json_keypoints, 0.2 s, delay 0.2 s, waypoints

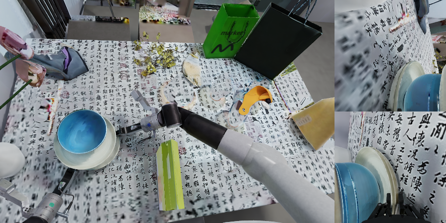R 419 258 29, -4 79 -61, 26 -58 -77, 14. L 299 402 32, 79 -24 -57, 48 -35 81, 12. Camera 156 206 794, 42 -20 -88, -10 -98 17
{"right": {"points": [423.7, 163.4, 102.4, 414.9, 268.2, 42.3, 423.8, 248.7, 16.4]}, "left": {"points": [204.9, 431.3, 100.3, 307.0, 396.6, 45.2, 291.8, 407.7, 19.4]}}

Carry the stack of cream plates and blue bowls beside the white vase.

{"right": {"points": [426.6, 157.6, 101.1, 416.6, 266.0, 45.4, 429.0, 238.3, 9.2]}, "left": {"points": [200.9, 433.4, 100.1, 306.8, 396.4, 51.4, 284.5, 412.6, 13.2]}}
